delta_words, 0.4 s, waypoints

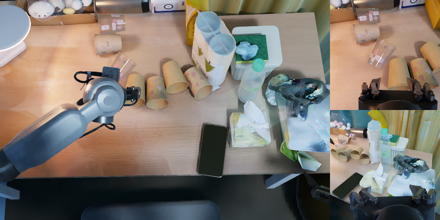R 396 1103 198, -33 59 73, 90 -3 43, 89. L -119 1225 449, 8 89 44, 99 -3 -11, 62. Camera 1336, 0 95 30, 100 0 0

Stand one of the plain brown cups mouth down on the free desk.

R left 2 up 1 away 1 L right 21 down 16 away 30 tipnear 11 ccw 3 tipleft 2 open 1
